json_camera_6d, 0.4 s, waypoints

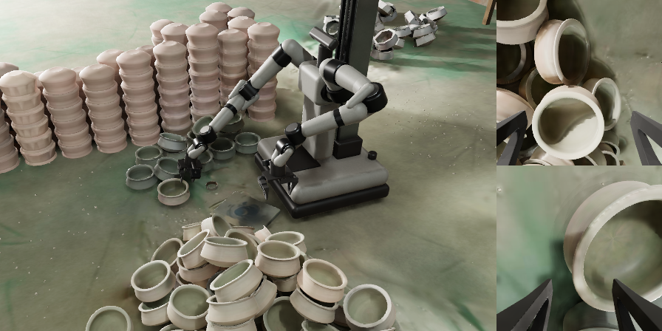R -282 66 2093, -23 84 49, -91 -1 -41, 51. L 110 106 1683, 3 87 49, 94 -18 28, 89. Camera 1334, 0 -83 -56
{"right": {"position": [-0.282, 0.066, 2.093], "rotation": [0.345, 0.538, -0.769, -0.911, -0.006, -0.413], "gripper": 0.051}, "left": {"position": [0.110, 0.106, 1.683], "rotation": [-0.331, -0.453, 0.828, 0.943, -0.185, 0.277], "gripper": 0.089}}

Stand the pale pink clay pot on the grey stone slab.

{"right": {"position": [-0.279, 0.110, 2.116], "rotation": [0.338, 0.534, -0.775, -0.923, 0.029, -0.383], "gripper": 0.045}, "left": {"position": [0.110, 0.106, 1.683], "rotation": [-0.331, -0.453, 0.828, 0.943, -0.184, 0.277], "gripper": 0.088}}
